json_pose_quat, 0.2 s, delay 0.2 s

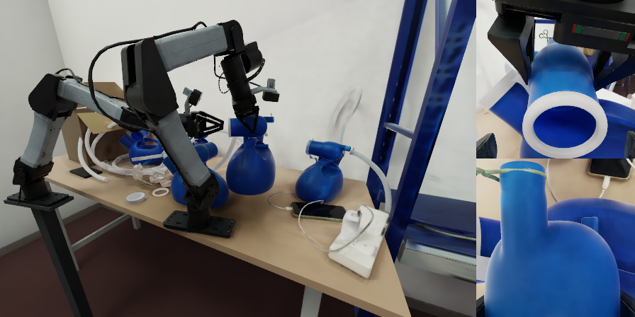R 165 -426 269, 24 -27 -93, -95 -28 -17, 65. L 140 -329 271, 30 -95 -5, -95 -30 0, 76. Camera -431 -527 369, 92 22 -33, 23 -97 0
{"right": {"position": [0.165, -0.426, 0.269], "rotation": [0.034, 0.778, -0.600, 0.183], "gripper": 0.065}, "left": {"position": [0.140, -0.329, 0.271], "rotation": [0.411, 0.584, -0.428, 0.555], "gripper": 0.076}}

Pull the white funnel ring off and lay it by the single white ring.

{"right": {"gripper": 0.025}, "left": {"position": [0.144, -0.351, 0.264], "rotation": [0.412, 0.578, -0.431, 0.557], "gripper": 0.077}}
